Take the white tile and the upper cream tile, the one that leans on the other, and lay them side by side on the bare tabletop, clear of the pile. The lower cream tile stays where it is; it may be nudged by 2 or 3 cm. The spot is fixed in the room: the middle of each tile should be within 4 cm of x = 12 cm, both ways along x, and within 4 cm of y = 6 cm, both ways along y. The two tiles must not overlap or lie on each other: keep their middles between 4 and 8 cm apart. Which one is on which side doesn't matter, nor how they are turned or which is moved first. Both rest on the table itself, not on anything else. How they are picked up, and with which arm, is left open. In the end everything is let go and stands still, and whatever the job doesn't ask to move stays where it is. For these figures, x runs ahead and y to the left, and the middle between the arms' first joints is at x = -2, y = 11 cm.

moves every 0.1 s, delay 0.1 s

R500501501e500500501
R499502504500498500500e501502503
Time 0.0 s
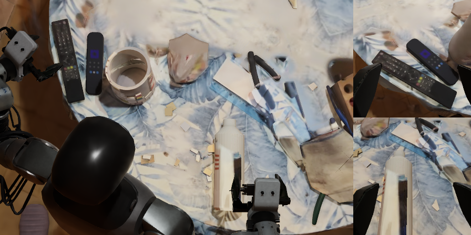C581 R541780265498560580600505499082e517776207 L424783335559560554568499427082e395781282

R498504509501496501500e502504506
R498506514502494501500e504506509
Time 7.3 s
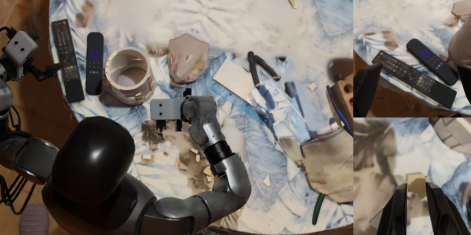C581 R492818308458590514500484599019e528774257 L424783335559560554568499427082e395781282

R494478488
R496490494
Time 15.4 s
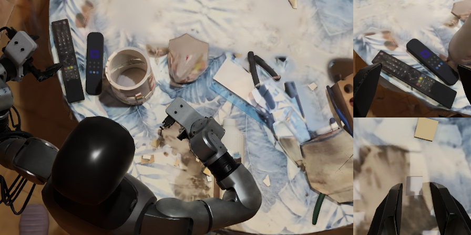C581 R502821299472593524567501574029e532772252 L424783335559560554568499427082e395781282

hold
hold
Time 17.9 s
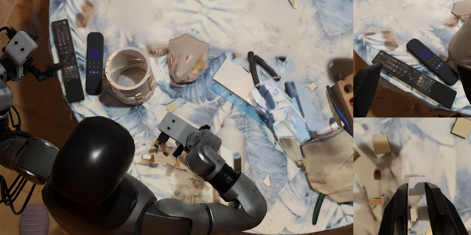C581 R498818287468593517550501587017e535769246 L424783335559560554568499427082e395781282

R490505486500488501490e502498494
R495502495500495501490
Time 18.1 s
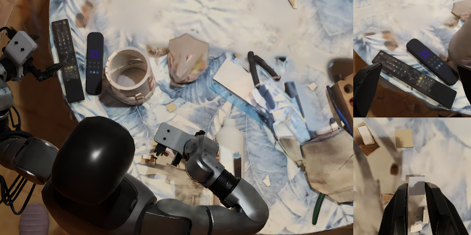C581 R496819284466593515542501591017e536769245 L424783335559560554568499427082e395781282

R498501497
R499501498
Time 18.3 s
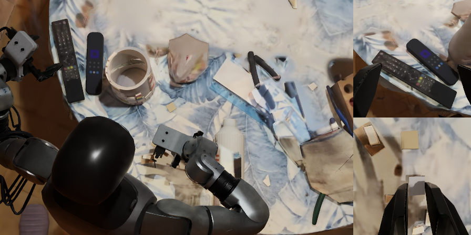C581 R496819284466593514541501591017e536769244 L424783335559560554568499427082e395781282

R499501498
hold
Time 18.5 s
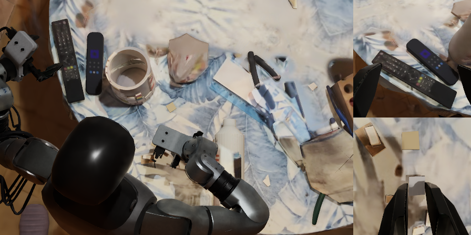C581 R496819284466593514541501591017e536769244 L424783335559560554568499427082e395781282

hold
R499503499
R499506499
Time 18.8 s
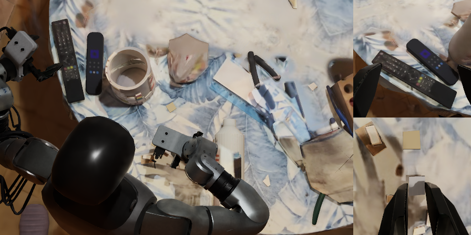C581 R496819283466593514541502591017e536769244 L424783335559560554568499427082e395781282

R499507500
R500506500
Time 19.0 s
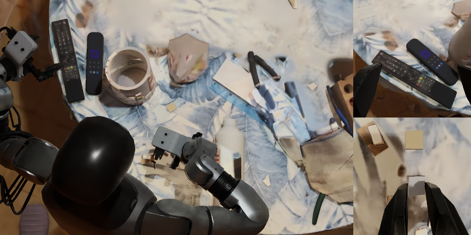C581 R495820283465593513541502591017e535769244 L424783335559560554568499427082e395781282

R500503501500500500514
R501502501500500500513
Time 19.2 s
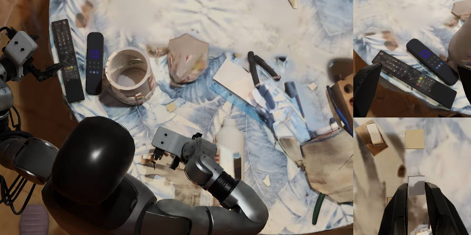C581 R495821283465593513540502591019e535769244 L424783335559560554568499427082e395781282

R501501501500500500509
hold
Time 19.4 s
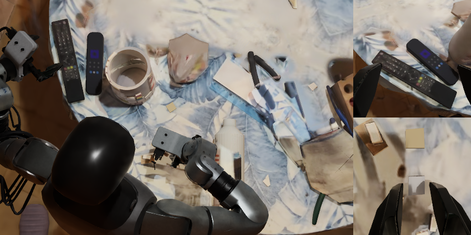C581 R495821283465593513540502591028e535769244 L424783335559560554568499427082e395781282

hold
hold
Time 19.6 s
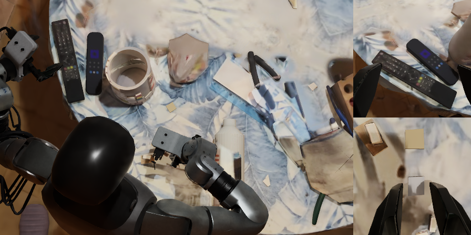C581 R495821283465593513540502591028e535769244 L424783335559560554568499427082e395781282

R501493501
R500486500
R510467508500500500540
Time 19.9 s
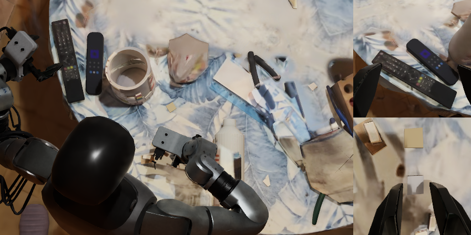C581 R496820283466593514541501591028e536768244 L424783335559560554568499427082e395781282

R520452515500500500540
R517463513500501500539
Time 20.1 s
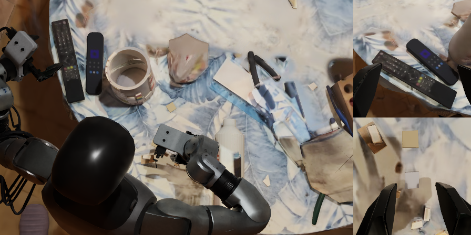C581 R500812286467593514540500591061e537764245 L424783335559560554568499427082e395781282

R504483505500500502520
R498496500499500502508
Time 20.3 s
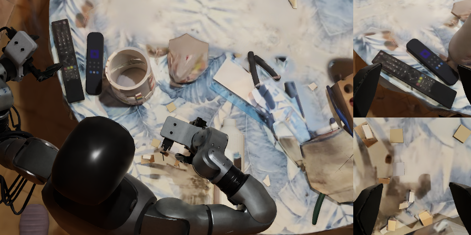C581 R501808287467593514540501591080e538762246 L424783335559560554568499427082e395781282

R499498501
hold
